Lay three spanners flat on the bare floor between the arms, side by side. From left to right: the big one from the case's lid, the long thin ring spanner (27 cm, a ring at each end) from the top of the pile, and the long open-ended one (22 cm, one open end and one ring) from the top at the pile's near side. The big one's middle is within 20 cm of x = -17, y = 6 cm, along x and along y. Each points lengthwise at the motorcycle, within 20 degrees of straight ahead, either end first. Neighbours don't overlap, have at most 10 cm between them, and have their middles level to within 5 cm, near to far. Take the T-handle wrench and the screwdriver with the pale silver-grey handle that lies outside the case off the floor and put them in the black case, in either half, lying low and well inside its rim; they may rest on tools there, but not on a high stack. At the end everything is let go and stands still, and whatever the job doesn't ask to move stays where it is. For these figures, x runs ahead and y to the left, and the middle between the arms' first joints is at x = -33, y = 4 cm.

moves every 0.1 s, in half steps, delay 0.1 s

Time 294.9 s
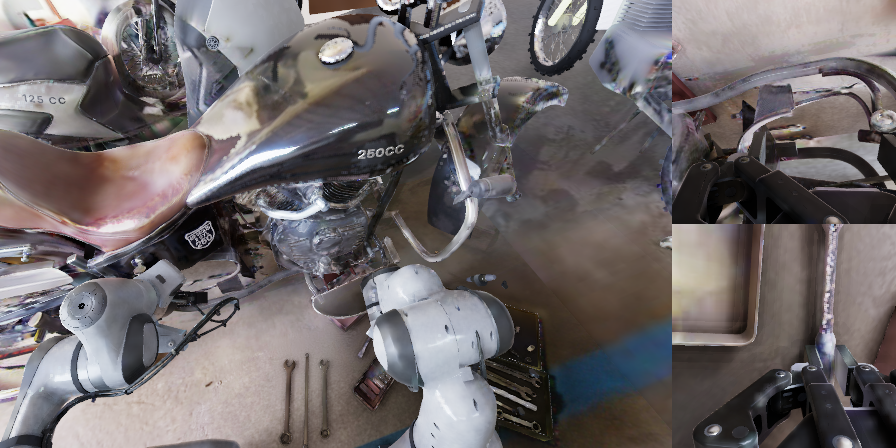C550 R536783366469593520422463550019e545626301 L407686347498588548400500495089e428644198

hold
R504492496
R508480493496500498490
R517458487
R527436482
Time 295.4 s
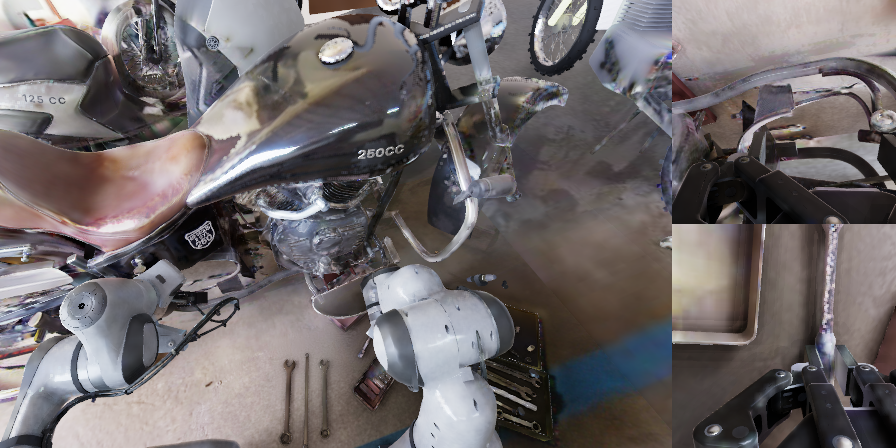C550 R537783367469593519421464549019e546625299 L407686347498588548400500495089e428644198

R544414463
R558400446500504500490
R581398419496508496490
R595402400494510494490
R611412397491524489490
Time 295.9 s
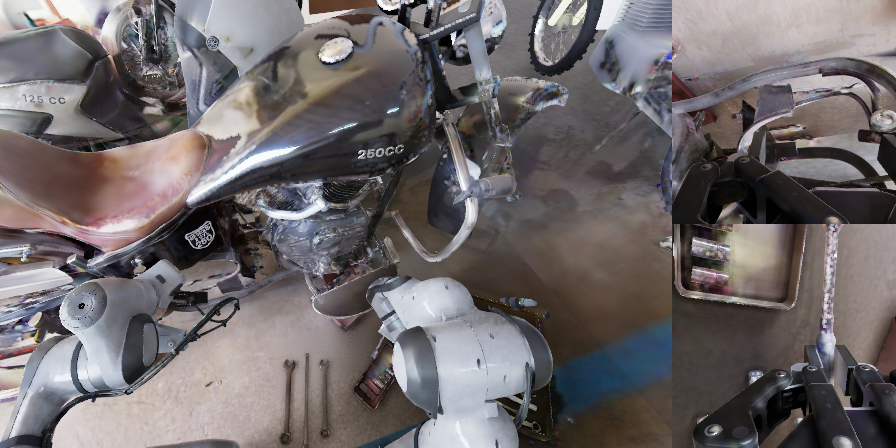C550 R549773362474595516419470550019e552620287 L407686347498588548400500495089e428644198

R622422404489536485490
R625436426489550483490
R624448446487558481490
R618462465485564481490
R618472479483568483490
